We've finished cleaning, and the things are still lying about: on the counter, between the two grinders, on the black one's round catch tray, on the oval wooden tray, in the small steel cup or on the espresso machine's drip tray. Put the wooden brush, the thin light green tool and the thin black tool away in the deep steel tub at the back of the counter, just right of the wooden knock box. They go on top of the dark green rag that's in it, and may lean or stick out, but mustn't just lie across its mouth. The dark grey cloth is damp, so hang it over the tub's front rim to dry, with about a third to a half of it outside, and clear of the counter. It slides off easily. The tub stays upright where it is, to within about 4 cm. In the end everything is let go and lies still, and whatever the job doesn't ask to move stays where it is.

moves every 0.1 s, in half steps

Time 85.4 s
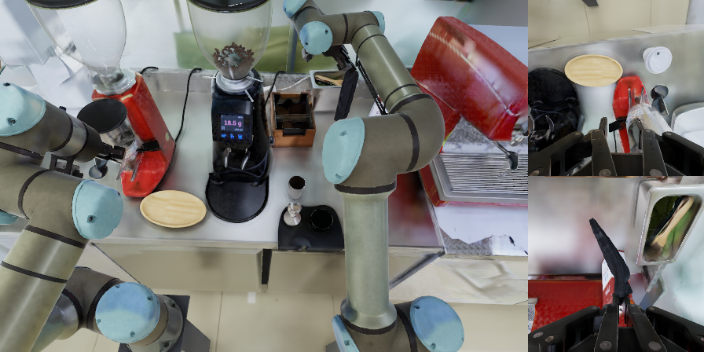C556 R580667468569572508497491600008 L411653364500591542402493516038

hold
hold
hold
hold
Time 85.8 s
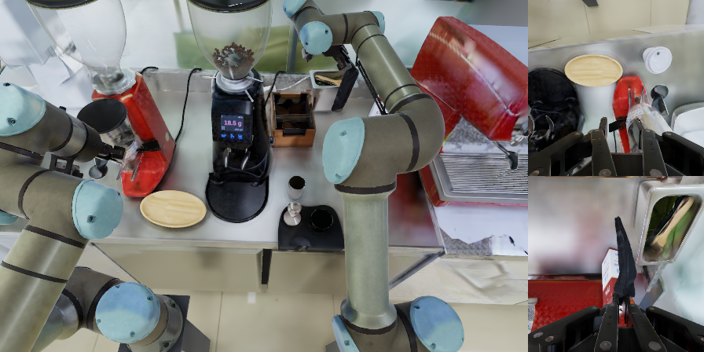C556 R580667468569572508497491600008 L411653364500591542402493516038

hold
hold
hold
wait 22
R502500500499500492493
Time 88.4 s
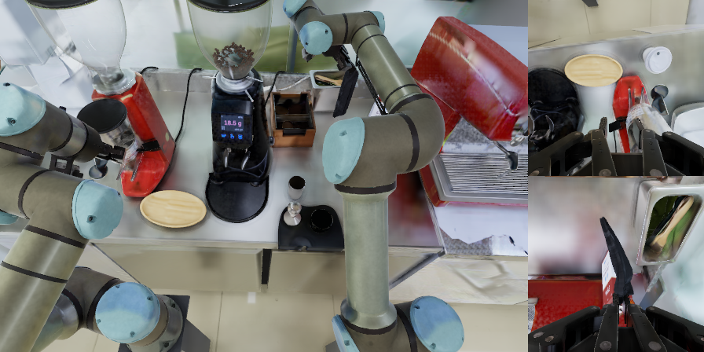C556 R580667468569572508497491600008 L411653364500591542402493516038

R504500500501502486493
R504502500500502476493
R504506502500502470493
R504506502500502472493
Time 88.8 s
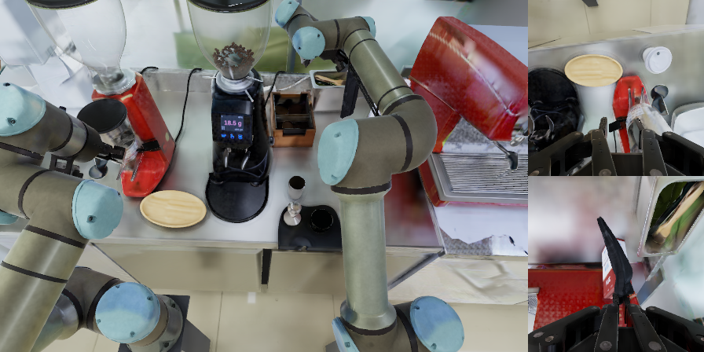C556 R581666468579561508497491600008 L411653364500591542402493516038

R502504502500502476493
R500504500499502488493
R498504500
R498504500
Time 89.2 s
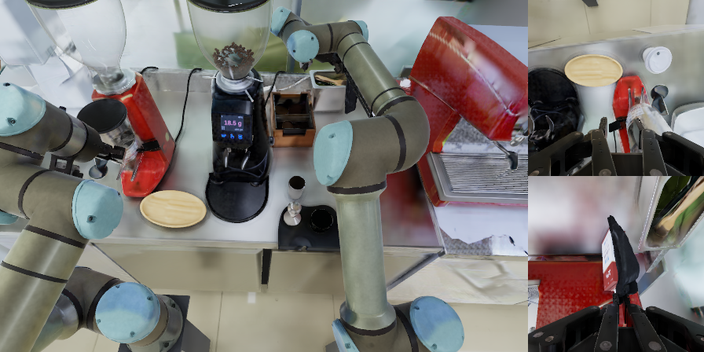C556 R581666468584554507498491600008 L411653364500591542402493516038

R498506502
R498506502
hold
hold
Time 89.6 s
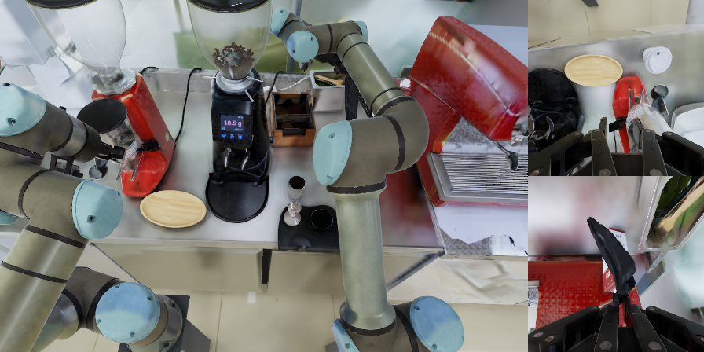C556 R581667468584554507498492600008 L411653364500591542402493516038

hold
hold
hold
hold
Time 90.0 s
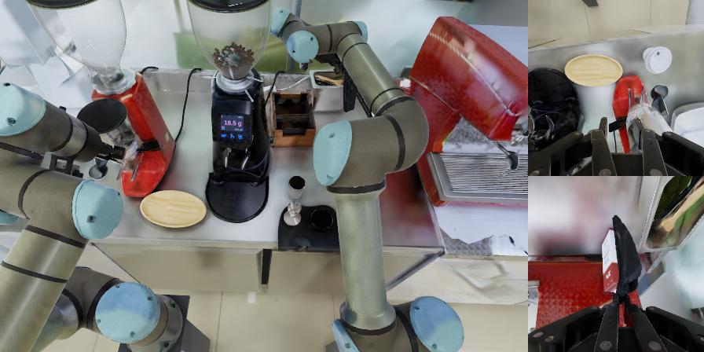C556 R581667468584554507498492600008 L411653364500591542402493516038

hold
hold
hold
hold
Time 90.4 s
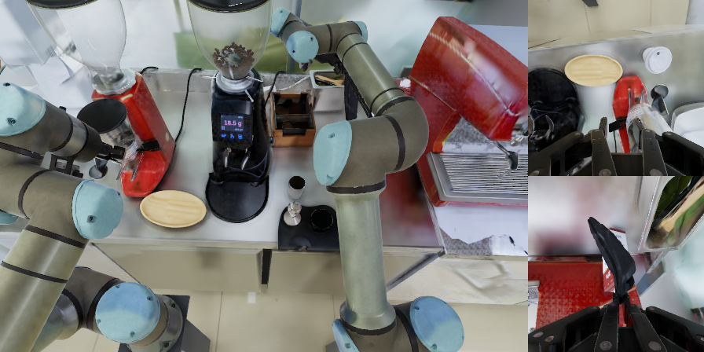C556 R581667468584554507498492600008 L411653364500591542402493516038

hold
hold
hold
hold
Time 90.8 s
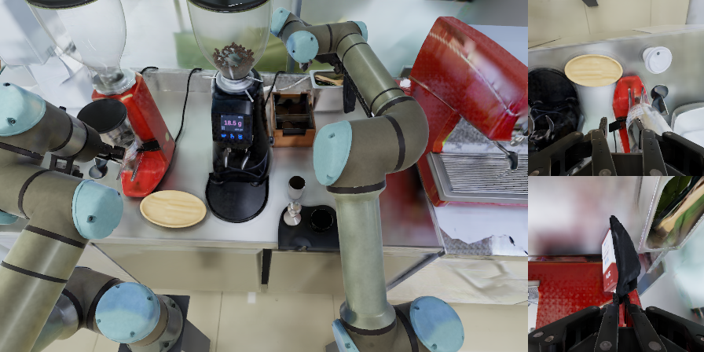C556 R581667468584554507498492600008 L411653364500591542402493516038

hold
hold
hold
hold
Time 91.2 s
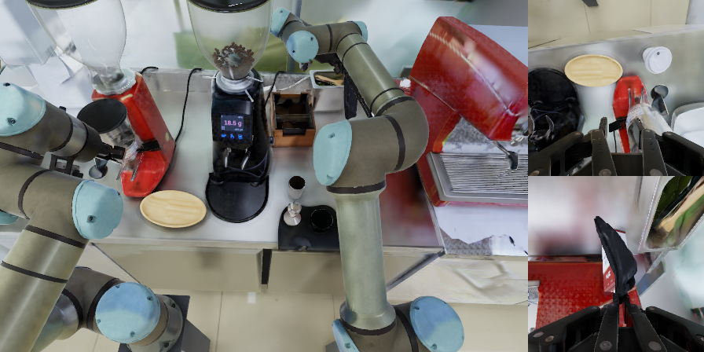C556 R581667468584554507498492600008 L411653364500591542402493516038

hold
hold
hold
hold
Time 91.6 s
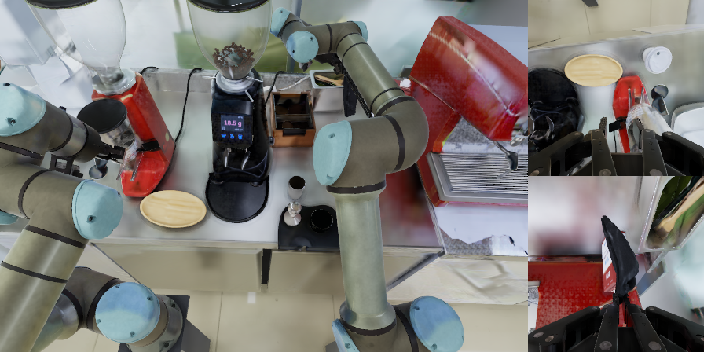C556 R581667468584554507498492600008 L411653364500591542402493516038

hold
hold
hold
hold
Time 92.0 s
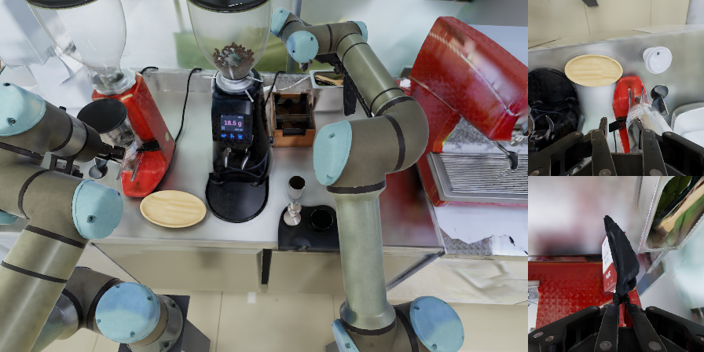C556 R581667468584554507498492600007 L411653364500591542402493516038

hold
hold
hold
hold
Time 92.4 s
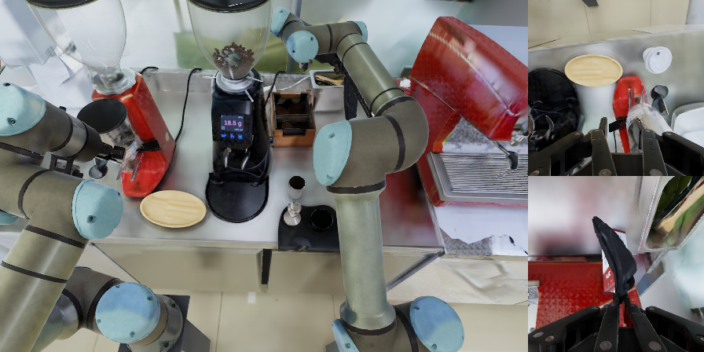C556 R581667468584554507498492600007 L411653364500591542402493516038

hold
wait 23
R504510502500500502493
R510522503500498504493
R521546507497498508493
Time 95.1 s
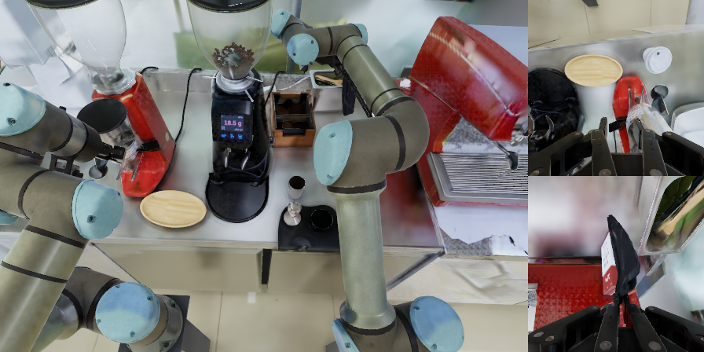C556 R582670468583556507497492600007 L411653364500591542402493516038

R529556510497500510493
R528564506495500510493
R528572502495500510493
R521564483492500507493
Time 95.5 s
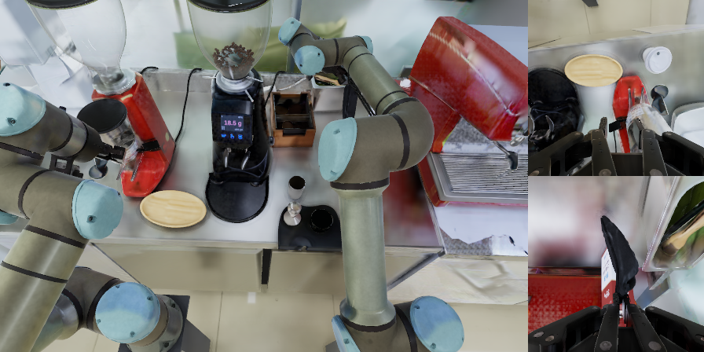C556 R586682469579561505497495600007 L411653364500591542402493516038

R514552471492500505493
R506540443492500501493
R503532430494500502493
R502526414
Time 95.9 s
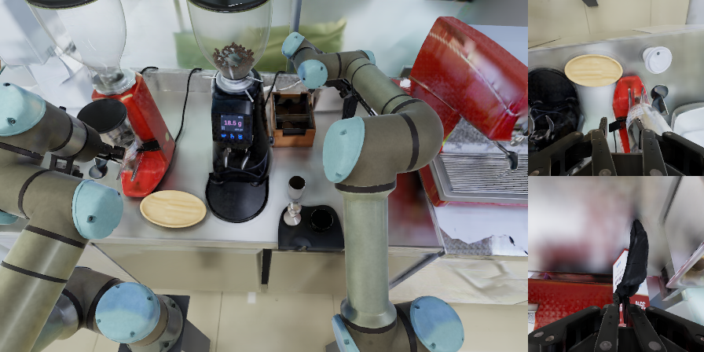C556 R588690459578562502497500600007 L411653364500591542402493516038

R500524412
R500524412
R500528412
R498536416
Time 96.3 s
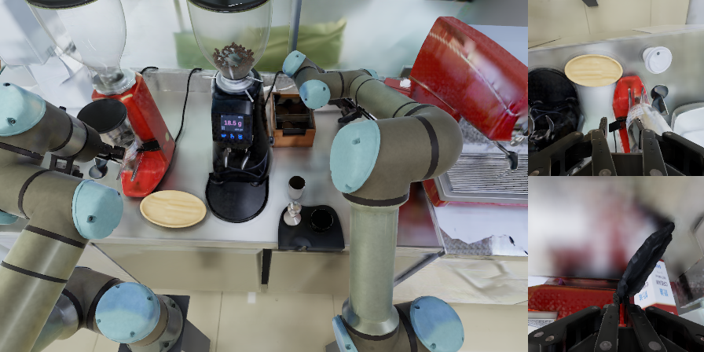C556 R588695443578562502497500600007 L411653364500591542402493516038

R500540418
R501548424504500500494
R501554426506500500494
R497560432508500499494
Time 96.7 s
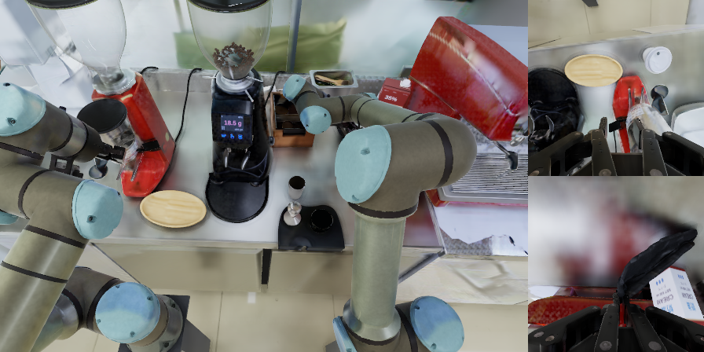C556 R588705429578562504497498600007 L411653364500591542402493516038

R496562436508500499494
R494568440508500499494
R494570444508500499494
R495572450508500499494
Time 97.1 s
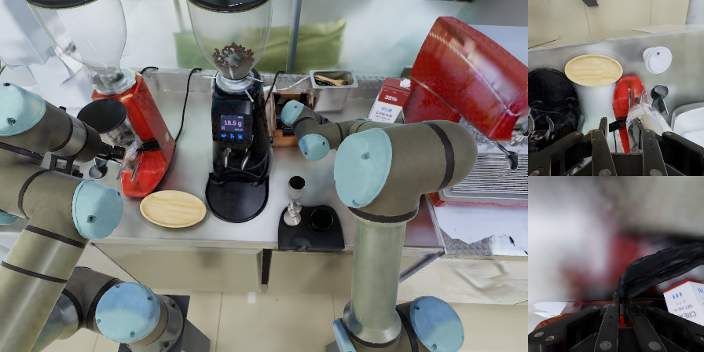C556 R587717418578562507497493600007 L411653364500591542402493516038

R497572456506500500494
R498558466
R500546474502500500494
R499532482
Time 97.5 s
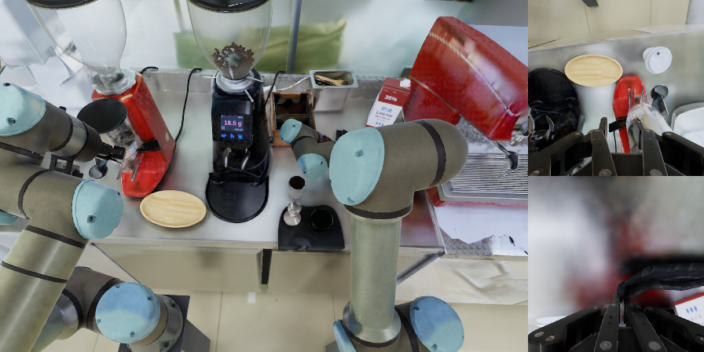C556 R586727413578562508497490600003 L411653364500591542402493516038

R501528486
R499516492
R500500500
R500500500
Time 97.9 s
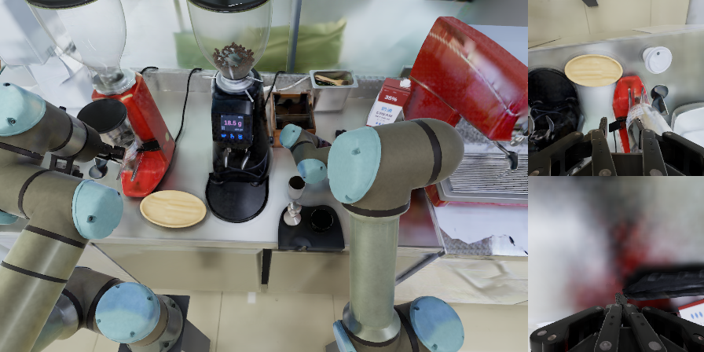C556 R586730411578562508497490600000 L411653364500591542402493516038

hold
hold
hold
hold
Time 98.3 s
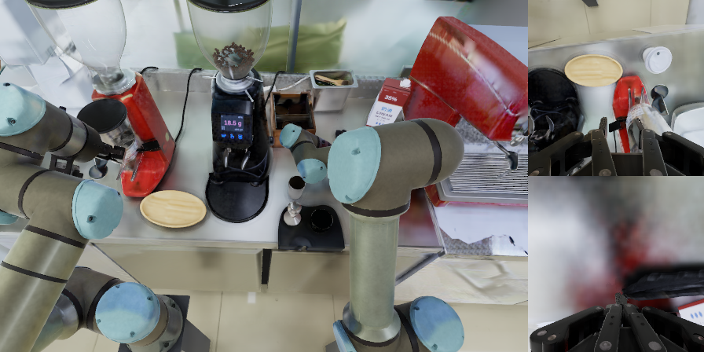C556 R586730411578562508497490599000 L411653364500591542402493516038

hold
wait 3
R498484496498498502537
R495466490496496502537
R491448493485486511537
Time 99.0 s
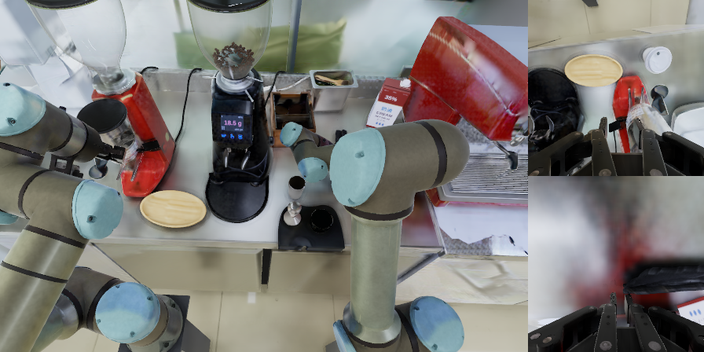C556 R586727410577563508495492600020 L411653364500591542402493516038

R488444501475476516523
R487452517460456529511
R486462529452444533500
R487472541451432540500
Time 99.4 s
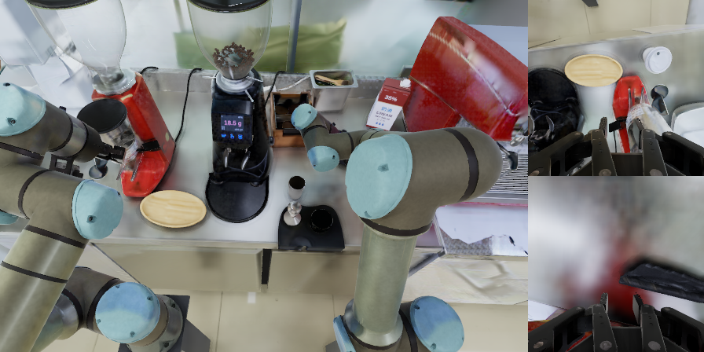C556 R583719413562578510467514594037 L411653364500591542402493516038

R485476543452430537500
R485478545460426537500
R485478545464424537500
R485478543473420538500
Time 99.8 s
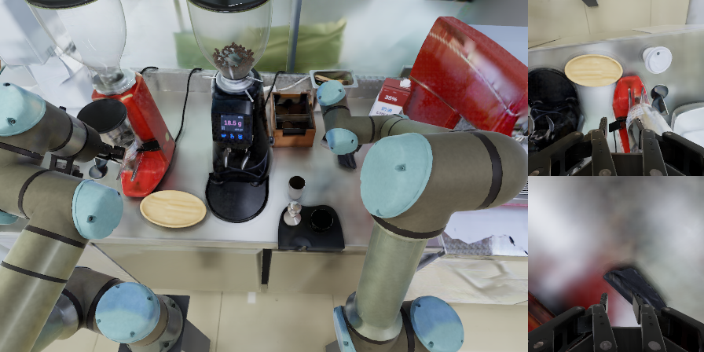C556 R580716421537592512425522563037 L411653364500591542402493516038

R487476545477418538500
R487476543484418535500
R487478543488418533500
R488482533496436526500
